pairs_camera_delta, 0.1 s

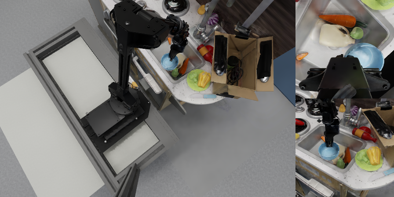R 106 -189 649, -3 28 96, -29 92 -27, 6. Camera 691, 0 -23 -97

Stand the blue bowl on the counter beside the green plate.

position x=+11 y=+27 z=-8 rotation rx=+0.7 ry=-0.1 rz=-3.6 grip=-6
